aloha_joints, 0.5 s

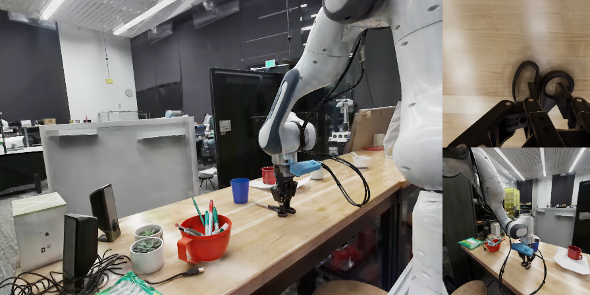R joints -9 9 -11 -141 5 151 -24, 453 -176 28, 1 0 -100, 2 100 0, 27. Camera -40 539 361, 75 -65 -12, -66 -75 -6
[-0.165, 0.155, -0.197, -2.456, 0.096, 2.637, -0.425, 0.30]

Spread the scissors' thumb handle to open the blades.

[-0.168, 0.192, -0.191, -2.445, 0.108, 2.663, -0.431, 0.31]
